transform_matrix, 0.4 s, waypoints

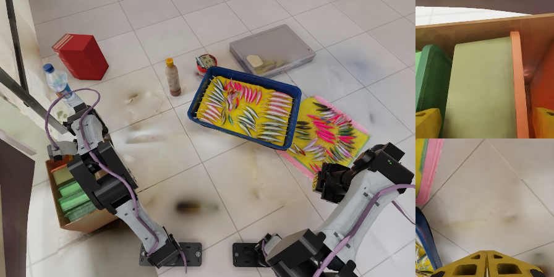R 185 -285 199, 22 16 -96, -94 29 -17, 0. L 262 486 118, -43 62 -65, 86 49 -10, 66. Camera -4 33 854, 46 0 -89, 1 -100 0
right matrix: -0.250 -0.942 0.224 0.185 -0.945 0.288 0.155 -0.285 -0.211 -0.173 -0.962 0.199; gripper: 0.000
left matrix: -0.257 0.863 -0.435 0.262 0.609 0.494 0.621 0.486 0.750 -0.105 -0.652 0.118; gripper: 0.066

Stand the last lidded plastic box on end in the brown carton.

right matrix: -0.251 -0.941 0.225 0.184 -0.945 0.289 0.155 -0.285 -0.211 -0.174 -0.962 0.198; gripper: 0.033
left matrix: -0.225 0.858 -0.462 0.248 0.645 0.486 0.589 0.472 0.730 -0.166 -0.663 0.138; gripper: 0.064
